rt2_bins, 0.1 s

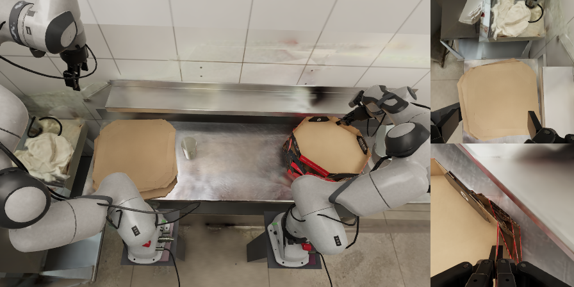R 545 -636 197, 16 41 -90, 74 -65 -16, 4. L 410 509 619, 1 26 -97, 100 -3 0, 88. Camera -179 39 1284, 47 -1 -88, 2 -100 2

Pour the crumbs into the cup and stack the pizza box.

0 128 128 128 128 128 128 255 128 128 128 128 128 128 1
